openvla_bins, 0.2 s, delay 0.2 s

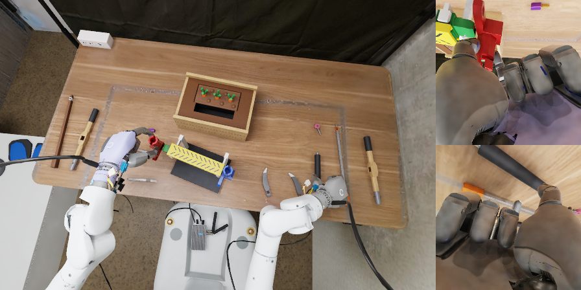R 383 123 821, 6 2 100, -99 -13 7, 38, tips -65 -136 231, -61 -184 232, -30 -142 132, -10 -145 128, 10 -152 121. L -201 -4 713, 45 2 89, -42 -88 23, 25, tips -55 156 214, -55 192 217, -24 158 120, -4 160 116, 15 166 107. Camera 882, 0 -27 -96

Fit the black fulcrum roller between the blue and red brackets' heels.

129 130 143 129 129 129 107 128 128 128 128 128 128 128 128 128 128 128 128 128 128 128 128 128 128 128 128 128 0 128 128 128 128 128 128 128 128 128 128 128 128 128 128 128
